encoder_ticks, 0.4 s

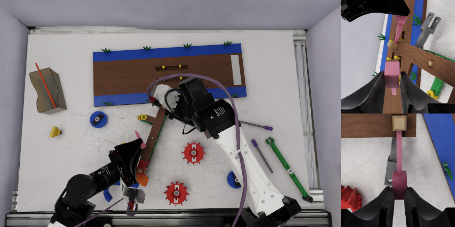R joints 29 124 120 -66 -17 -38, 405 -52 138, 16 42 -90, 94 -34 1, 13. L joints -27 66 29 26 33 61, 299 79 194, 49 -86 -17, -57 -16 -81, 14. Camera 310 -6 841, 13 -1 -99, 0 -100 1
2375,3461,3412,1297,1855,1615,13,1742,2795,2379,2339,2420,2739,14

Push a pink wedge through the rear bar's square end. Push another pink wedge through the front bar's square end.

2374,3461,3409,1305,1846,1614,0,1742,2795,2379,2339,2420,2739,0
